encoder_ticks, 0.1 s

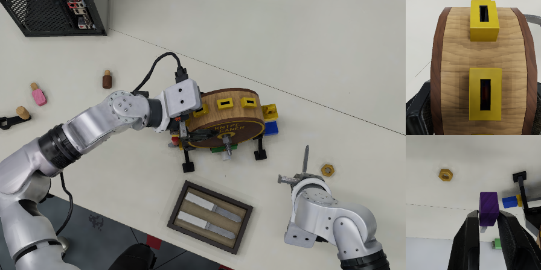R joints -75 -66 53 0 -43 -56 59, 335 -144 124, 47 7 -88, -17 98 -1, 14. L joints -70 62 -48 3 -65 37 -29, 374 56 165, 45 -74 -51, -85 -52 1, 62. Camera 105 -38 942, 28 11 -95, 37 -93 0
1196,1299,2647,2043,1557,1411,2718,14,1257,2749,1505,2083,1305,2474,1722,62

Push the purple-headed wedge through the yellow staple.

1111,1339,2620,2119,1485,1217,2575,0,1257,2749,1505,2083,1305,2474,1722,22
